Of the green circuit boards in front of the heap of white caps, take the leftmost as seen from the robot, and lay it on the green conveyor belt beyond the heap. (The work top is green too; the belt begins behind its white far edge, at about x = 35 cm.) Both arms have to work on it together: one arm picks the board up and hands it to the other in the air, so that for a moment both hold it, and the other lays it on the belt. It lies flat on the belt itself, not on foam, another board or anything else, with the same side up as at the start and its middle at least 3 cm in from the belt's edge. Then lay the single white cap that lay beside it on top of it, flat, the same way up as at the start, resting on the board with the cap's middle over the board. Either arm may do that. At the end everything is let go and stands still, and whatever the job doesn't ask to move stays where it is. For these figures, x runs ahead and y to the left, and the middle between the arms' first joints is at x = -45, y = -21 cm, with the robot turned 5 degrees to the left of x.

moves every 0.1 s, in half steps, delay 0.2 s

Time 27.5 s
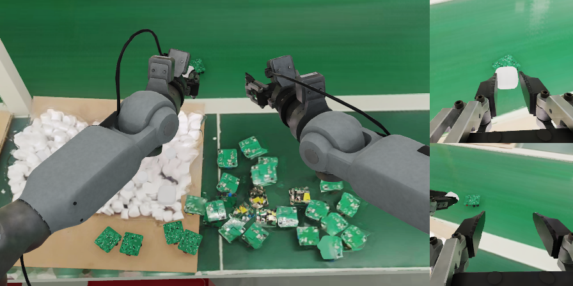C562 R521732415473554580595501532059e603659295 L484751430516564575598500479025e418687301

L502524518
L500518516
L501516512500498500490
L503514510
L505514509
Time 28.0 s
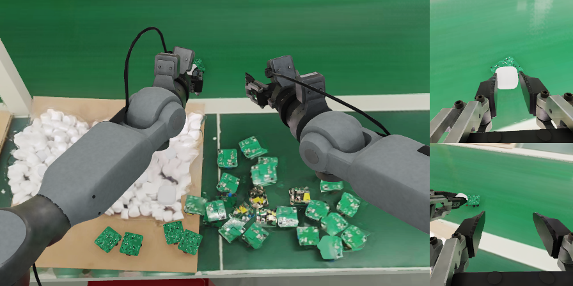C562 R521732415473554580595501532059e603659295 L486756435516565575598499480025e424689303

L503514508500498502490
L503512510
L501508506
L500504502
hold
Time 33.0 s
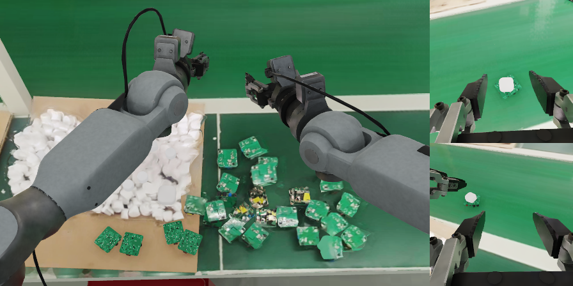C562 R521732415473554580595501532059e603659295 L486743435514563576598499482049e423684303

done
